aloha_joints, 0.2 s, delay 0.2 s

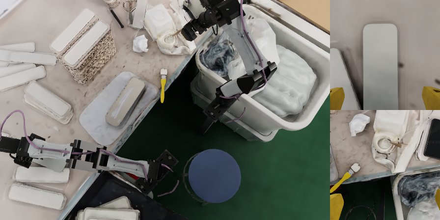R joints -13 76 97 -83 -5 -12, 273 -277 320, 48 -1 -88, 0 -100 2, 94. L joints 35 134 115 -47 0 13, 451 546 80, 33 24 -92, 39 -92 -10, 81. Camera -66 243 1260, 19 -19 -96, -72 -70 0
[0.607, 2.341, 2.007, -0.825, -0.008, 0.231, 0.85, -0.223, 1.333, 1.696, -1.447, -0.094, -0.209, 1.00]

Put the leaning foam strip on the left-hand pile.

[0.611, 2.357, 2.006, -0.810, -0.006, 0.239, 0.84, -0.223, 1.333, 1.696, -1.447, -0.094, -0.209, 1.00]
